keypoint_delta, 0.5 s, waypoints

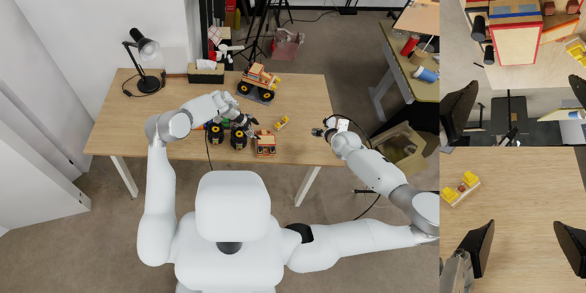R 476 997 744, 6 71 70, 100 0 -8, 61. L 192 1028 762, 71 71 1, -1 0 100, 85. Camera 1177, 0 84 55, 100 1 0

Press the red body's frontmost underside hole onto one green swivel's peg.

R500500500496500500505500500 L535567498501499505500499496
